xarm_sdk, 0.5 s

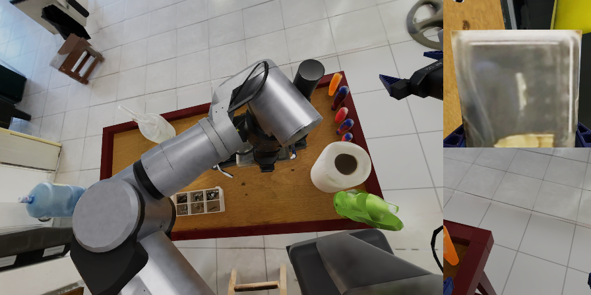R 444 -229 164, 82 10 -57, 13 -99 1, 103. L 366 156 136, 5 23 -97, 98 -21 0, 74. Camera 208 138 703, 33 20 -92, -25 -92 -29
right.set_servo_cartesian([443.8, -229.1, 164.2, 178.7, -55.4, 8.3])
right.set_gripper_position(850)
left.set_servo_cartesian([366.3, 155.6, 135.6, 179.8, -13.9, 77.9])
left.set_gripper_position(608)

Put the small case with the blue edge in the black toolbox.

left.set_servo_cartesian([421.8, 134.4, 122.4, 179.9, -13.8, 83.5])
left.set_gripper_position(277)
